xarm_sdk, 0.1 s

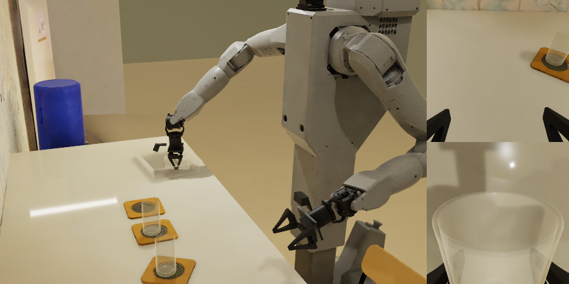R 402 -599 31, -2 0 -100, -37 -93 1, 62. L 366 385 187, 93 -1 -38, -1 -100 0, 89. Base. Head -12 57. Camera 965 1438 912, -32 -88 -34, -94 34 0
right.set_servo_cartesian([401.9, -598.7, 30.5, 179.7, 1.4, -21.7])
right.set_gripper_position(582)
left.set_servo_cartesian([366.3, 385.1, 187.3, 179.9, -67.9, -0.3])
left.set_gripper_position(843)
base.move(0.0, 0.0, 0.0)
head.move(-11.7, 56.7)

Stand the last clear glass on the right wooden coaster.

right.set_servo_cartesian([405.3, -596.8, 64.7, 179.7, 0.1, -21.3])
right.set_gripper_position(469)
left.set_servo_cartesian([366.2, 384.8, 187.2, 179.9, -67.9, -0.3])
